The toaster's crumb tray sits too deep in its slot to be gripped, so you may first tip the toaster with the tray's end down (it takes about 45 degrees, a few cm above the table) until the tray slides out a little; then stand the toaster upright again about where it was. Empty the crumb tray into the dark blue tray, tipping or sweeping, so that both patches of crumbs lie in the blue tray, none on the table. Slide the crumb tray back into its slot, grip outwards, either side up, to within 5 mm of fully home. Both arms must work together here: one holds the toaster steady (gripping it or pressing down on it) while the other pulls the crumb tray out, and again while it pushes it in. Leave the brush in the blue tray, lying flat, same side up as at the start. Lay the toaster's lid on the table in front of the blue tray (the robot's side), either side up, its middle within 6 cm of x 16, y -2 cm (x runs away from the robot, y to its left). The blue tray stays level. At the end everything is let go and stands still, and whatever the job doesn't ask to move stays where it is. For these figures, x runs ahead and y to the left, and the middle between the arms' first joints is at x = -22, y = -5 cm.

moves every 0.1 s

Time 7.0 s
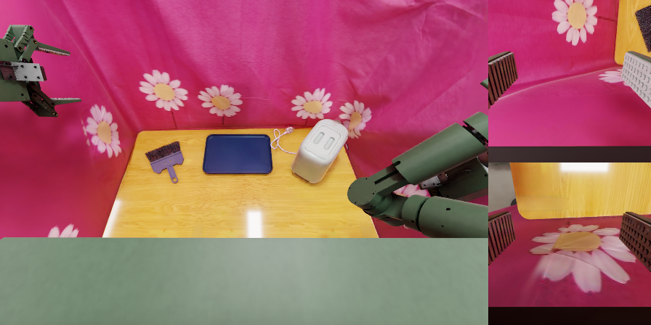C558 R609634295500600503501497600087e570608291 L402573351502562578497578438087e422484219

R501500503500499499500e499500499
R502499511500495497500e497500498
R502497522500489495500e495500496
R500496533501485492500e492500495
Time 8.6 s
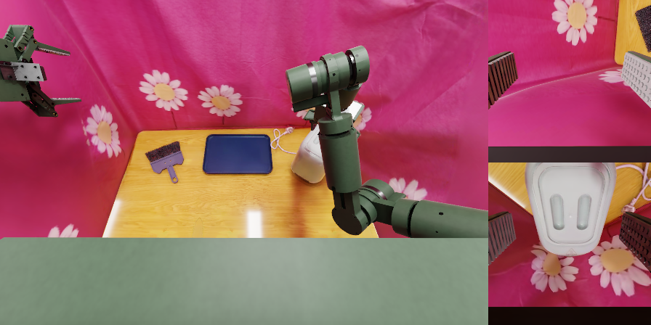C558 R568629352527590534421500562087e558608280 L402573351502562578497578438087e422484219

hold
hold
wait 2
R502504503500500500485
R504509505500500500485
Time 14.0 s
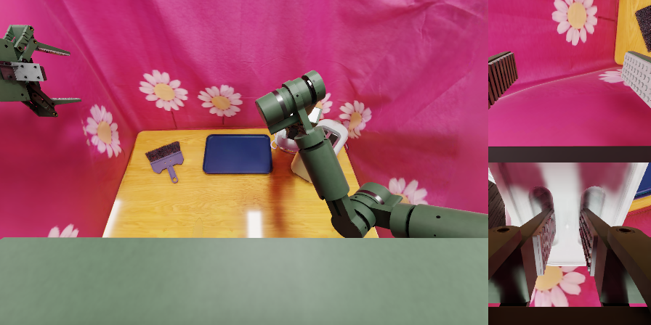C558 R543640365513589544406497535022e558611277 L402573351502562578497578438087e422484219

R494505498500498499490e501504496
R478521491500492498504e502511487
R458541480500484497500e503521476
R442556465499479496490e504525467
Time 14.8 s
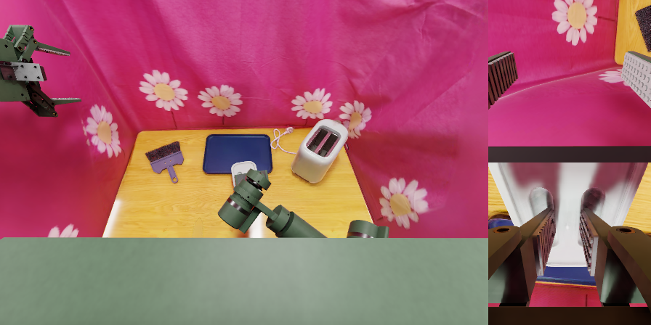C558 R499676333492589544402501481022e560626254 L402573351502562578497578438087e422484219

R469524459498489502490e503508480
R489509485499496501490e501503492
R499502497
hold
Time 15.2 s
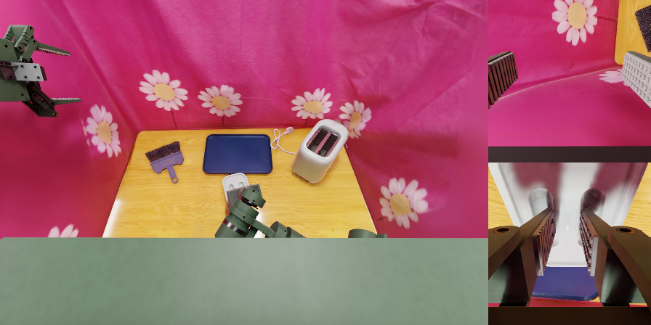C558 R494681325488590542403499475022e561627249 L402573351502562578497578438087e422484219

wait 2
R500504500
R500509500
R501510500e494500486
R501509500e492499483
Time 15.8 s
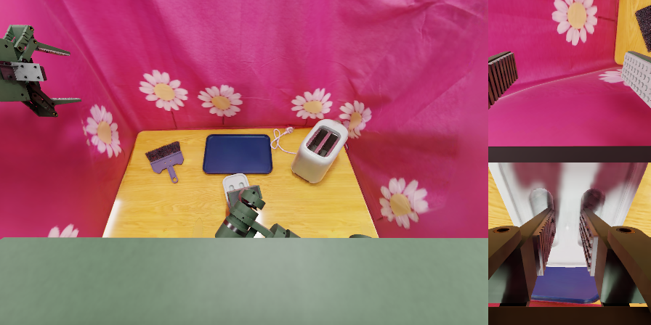C558 R494684326488590543403500474022e560628247 L402573351502562578497578438087e422484219

R500509497499501500504
R500507499
R500503500500500500490
Re498499495
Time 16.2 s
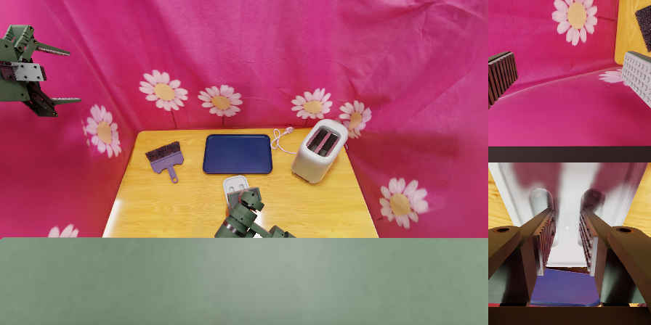C558 R494686326489590542403500475022e559628245 L402573351502562578497578438087e422484219

R500500500500500500514e497499495
R499500499500500500511
R500500500500500500508
hold
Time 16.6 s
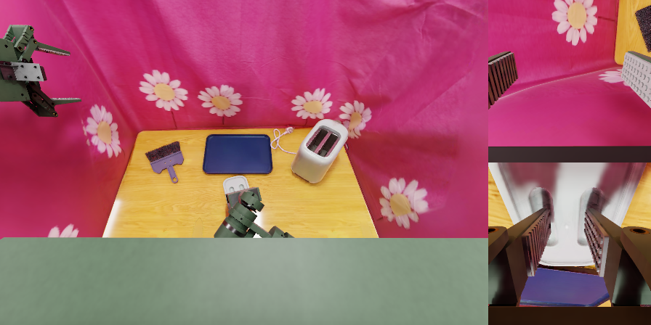C558 R494686325489590542403500475031e559627244 L402573351502562578497578438087e422484219

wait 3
R500494500
R500488500
R499486500
R499486500
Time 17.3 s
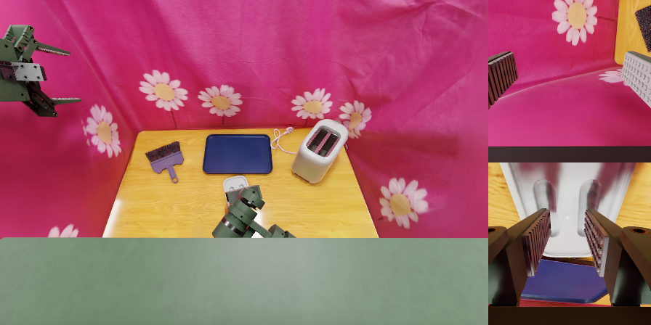C558 R494681325489590542403500475031e557627244 L402573351502562578497578438087e422484219

R499491501
R500497501e496498495
Re497499494
hold
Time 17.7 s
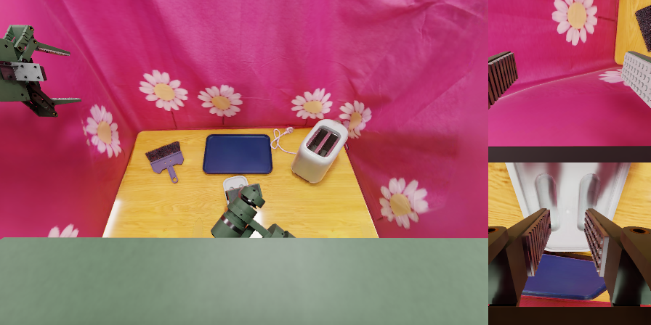C558 R494680325489590542403500475031e556626244 L402573351502562578497578438087e422484219

hold
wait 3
R507498507500502499500e500499504
R525492526499508498500e499496517
R545482545497514498500e497491532
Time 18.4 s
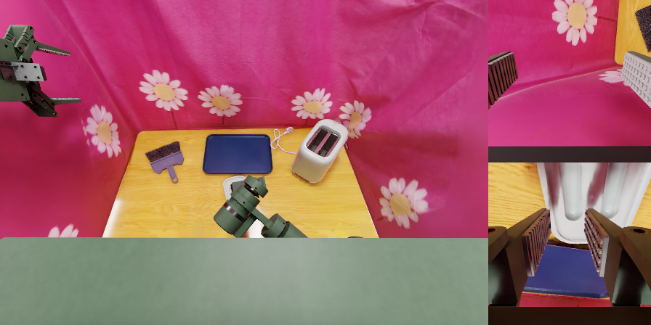C558 R502677333494591541401501484031e556624249 L402573351502562578497578438087e422484219

R559469556496519499500e496484543
R563457558496522501500e496477550
R559449551495522504500e496472551
R551443541495520506500e497467549
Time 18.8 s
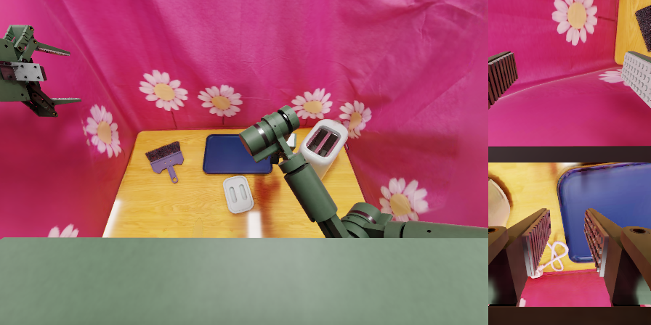C558 R529658355504594534401498516031e554614269 L402573351502562578497578438087e422484219

R538446528496516507500e498468541
R525456518497512507500e498472530
R513474509498507505500e499482517
R504490504499502502500e500493507
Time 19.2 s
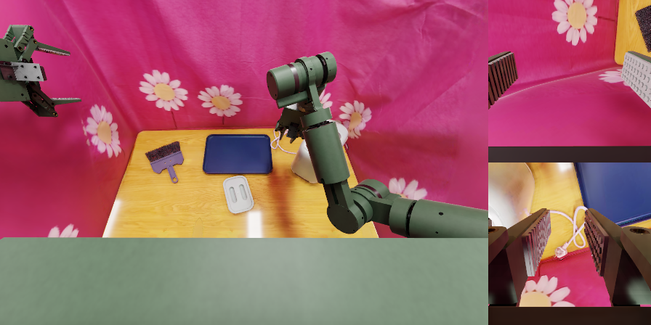C558 R538643361500596529405491531031e554605280 L402573351502562578497578438087e422484219

R501498501
hold
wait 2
R510499502498503499500e501497505
R535494505494509498500e505487517
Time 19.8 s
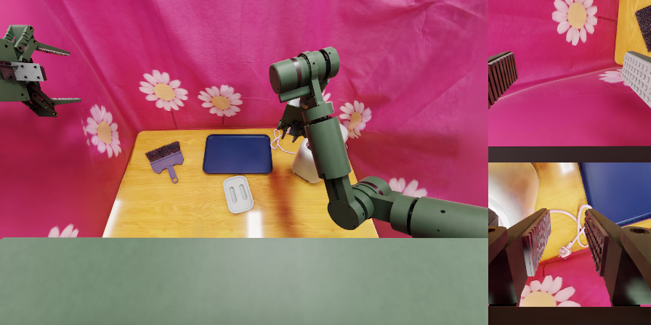C558 R543642362502597526407493535031e555602283 L402573351502562578497578438087e422484219

R559485504489515499500e511476529
R566477499486519502500e514467535
R557471494487518504500e515462533
R540470492489514506500e514465527
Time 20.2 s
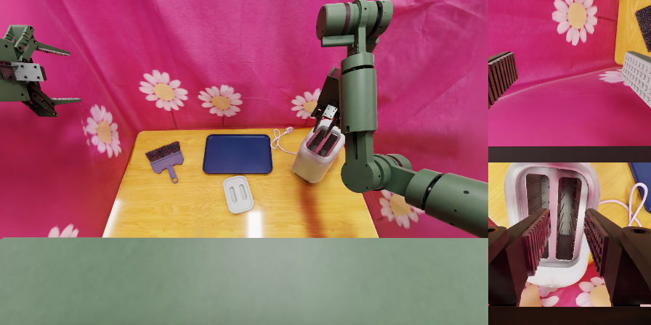C558 R568632359503600505419499558031e560589296 L402573351502562578497578438087e422484219

R521480494493508505500e510476517
R507492499498503502500e503490506
R501498500
hold
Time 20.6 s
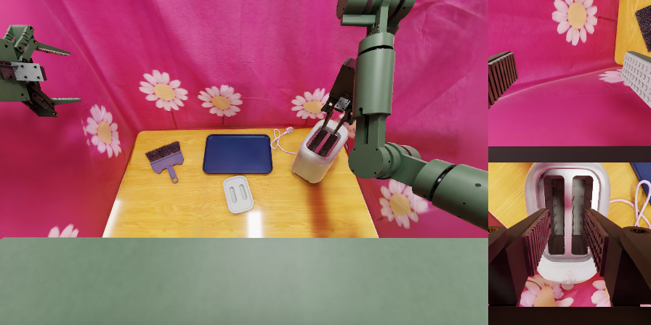C558 R572629358500600501422499562031e562585299 L402573351502562578497578438087e422484219

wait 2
R503509505e502502501
R510531515e507508501
R516554523e512514502
R519565523e515516502
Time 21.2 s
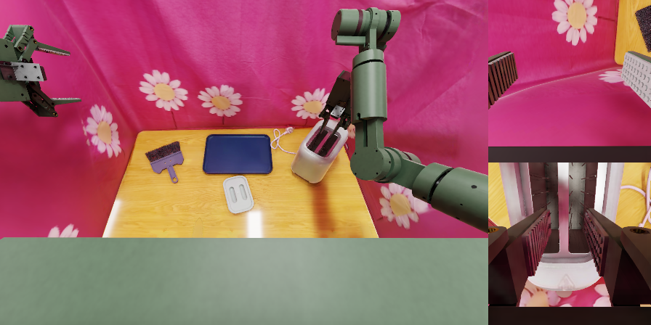C558 R577646366500600502422499562031e565588300 L402573351502562578497578438087e422484219

R518561516e514515501
R511540508e509510501
R504515501e504503500
R501503499
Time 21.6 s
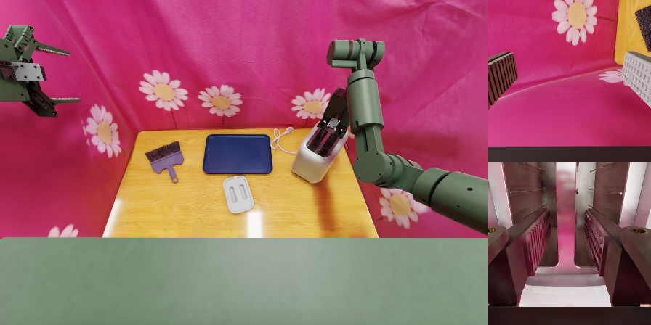C558 R581660370500600501422499562031e569592300 L402573351502562578497578438087e422484219

hold
hold
hold
R500500500500501500469
R500500500500501500469
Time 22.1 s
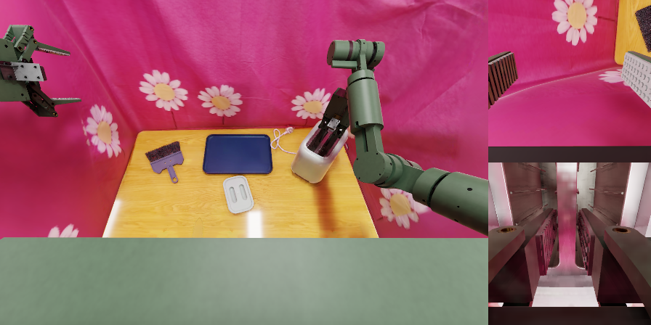C558 R581660369500600501422499563016e569592300 L402573351502562578497578438087e422484219

R500500500500500500481
R500500500500500500489
R500500500500500500489
R500500500500500500489
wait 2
R500497500
R500495500
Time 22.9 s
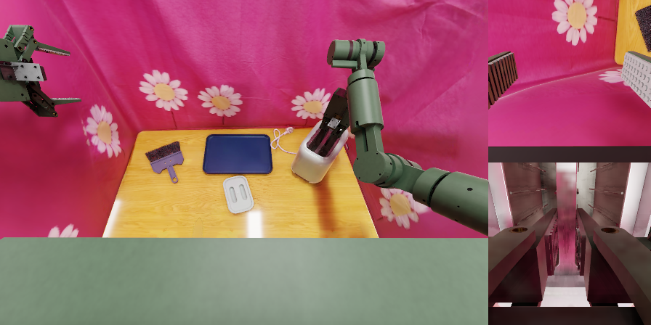C558 R581659369499600500422499563012e568593299 L402573351502562578497578438087e422484219

R499491500504501497490
R499487500508501493490e473506482
R498489499508501494490e473505482
R496489496508502494490
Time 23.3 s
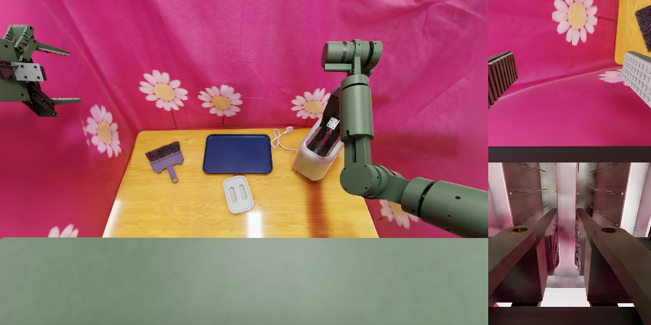C558 R581654369509599511423500564012e560595293 L402573351502562578497578438087e422484219

R497488496509503492490
R496491497507502494490
R496491496507502494490e497518484
R496489495509503492490e499523480
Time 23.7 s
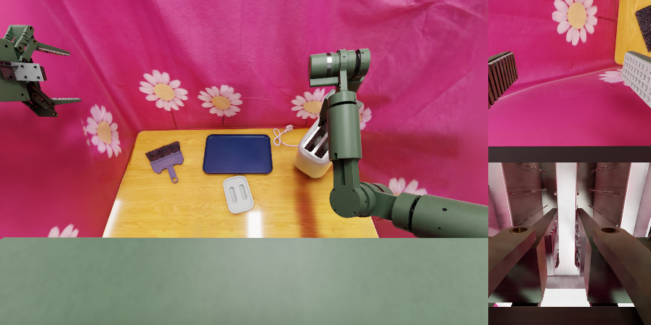C558 R579649367520595523426500567012e555602284 L402573351502562578497578438087e422484219

R498493497507502494490
R496494495507501494490
R495491494509501491490
R494495494506501494490e508518487
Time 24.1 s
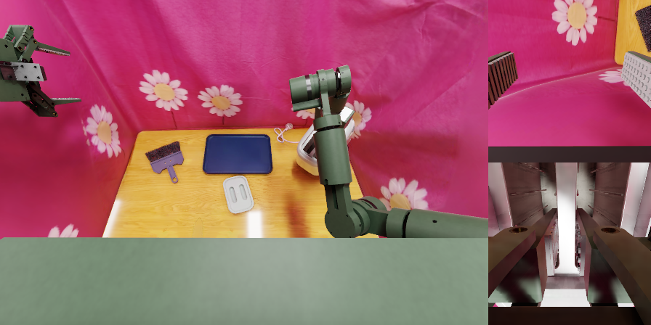C558 R577646365531589533427500569012e553609276 L402573351502562578497578438087e422484219

R494496493505500496490e513518492
R495495493506500494490
R492496492506500495490
R493496493505500496490
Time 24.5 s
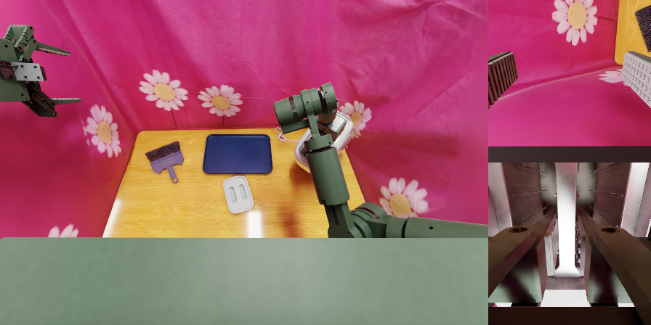C558 R574644362537584540427500569012e556615271 L402573351502562578497578438087e422484219

R494496493504500496490e510510496
R494495494504500496490e512509499
R496494495504500496490
R495495494504500496490
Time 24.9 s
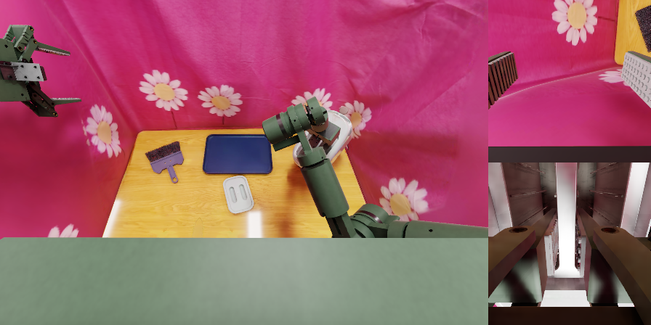C558 R572642359542579545427500569012e559619268 L402573351502562578497578438087e422484219

R494495494504500496490
R494495494504500497490
R494495494504500497490e509506499
R494496493504500496490e510506500
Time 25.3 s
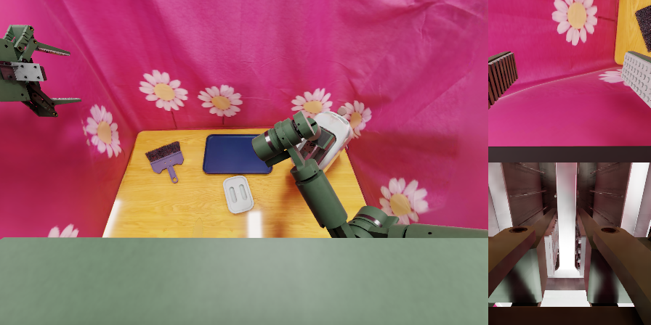C558 R569640356546574549427500569012e560621266 L402573351502562578497578438087e422484219

R495495495505500496490
R497497497503500498490
hold
hold
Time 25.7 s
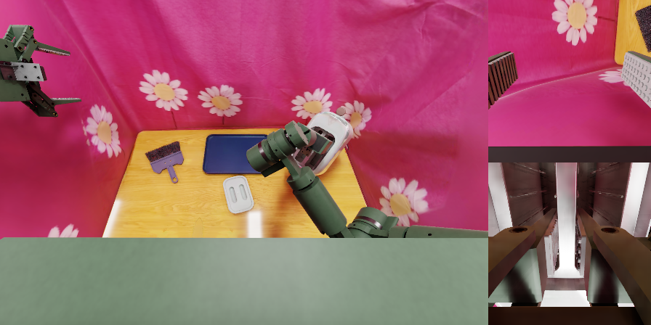C558 R568639355548571552427500568012e561622265 L402573351502562578497578438087e422484219

hold
R504501504498501502490
R508503508495500504490
R509503510494500505490
R508502509495501505490
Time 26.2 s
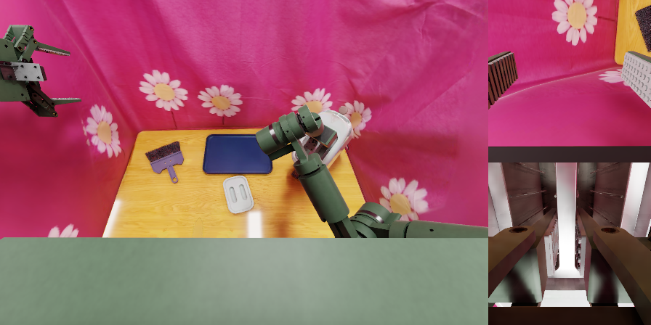C558 R571641358544577546427500569012e561619269 L402573351502562578497578438087e422484219

R508503509496500505490e507494516
R508504509495500505490e509494518
R509503510495500505490
R508503509495500505490
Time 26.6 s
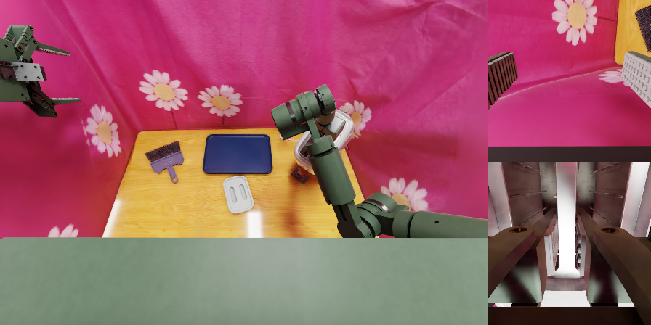C558 R574643362537584540427500569012e563616276 L402573351502562578497578438087e422484219

R508504508495500505490
R508504509494500506490
R509504509494501506490
R506502507496500504490
